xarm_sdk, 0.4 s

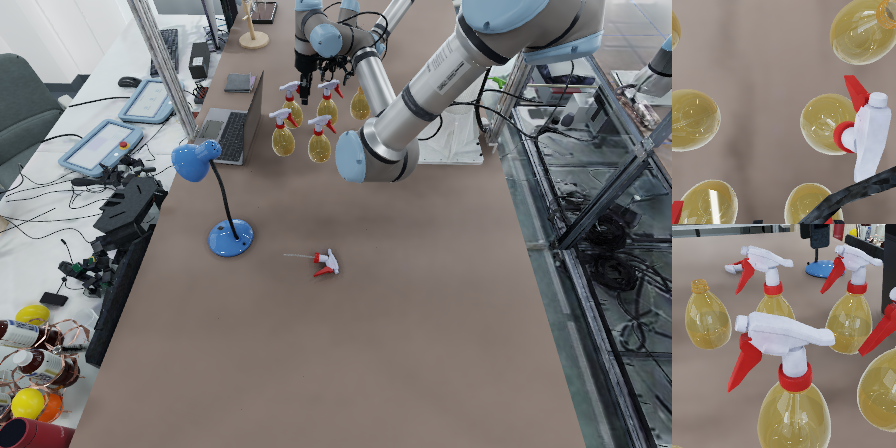R 434 -186 125, 20 78 -59, 97 -25 0, 88. L 516 32 218, 10 0 -100, 6 100 0, 49. Camera 368 1117 1009, 3 -58 -82, -100 -3 -1
right.set_servo_cartesian([433.8, -186.1, 124.6, -179.8, -53.9, 75.4])
right.set_gripper_position(850)
left.set_servo_cartesian([515.7, 32.1, 217.9, 179.8, 5.5, 176.6])
left.set_gripper_position(476)

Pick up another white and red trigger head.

right.set_servo_cartesian([433.4, -185.8, 124.7, -179.8, -53.8, 75.3])
left.set_servo_cartesian([544.1, 204.0, 197.3, 179.8, 9.4, 176.9])
left.set_gripper_position(475)
